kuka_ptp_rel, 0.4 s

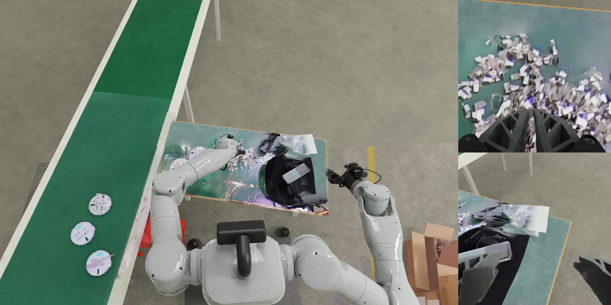R joints -143 -37 143 -117 60 37 17, 389 -442 219, 80 15 -58, 16 -99 -3, 79. L joints 16 -79 8 -57 -121 29 40, 594 -6 40, 45 -15 -88, -19 -98 8, 4. Camera -105 27 1299, 49 -1 -87, -5 -100 -2

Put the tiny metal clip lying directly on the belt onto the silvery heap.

L: GRIP(22.1)
